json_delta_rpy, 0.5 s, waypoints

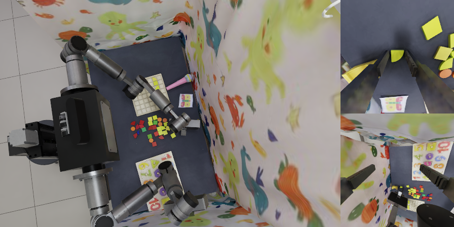R 376 -374 319, 28 -1 -96, -96 1 -28, 92. L 429 -36 13, -1 -5 -100, -96 27 -1, 33. Camera 317 -184 1439, 4 17 -98, 98 -22 0

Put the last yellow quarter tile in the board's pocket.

{"right": {"position": {"x": -0.2, "y": -0.1, "z": 0.0}, "rotation": {"roll": 0.0, "pitch": 0.0, "yaw": -0.1}}, "left": {"position": {"x": 0.0, "y": 0.3, "z": 3.9}, "rotation": {"roll": 0.0, "pitch": 0.0, "yaw": -0.1}, "grip": 0.00}}
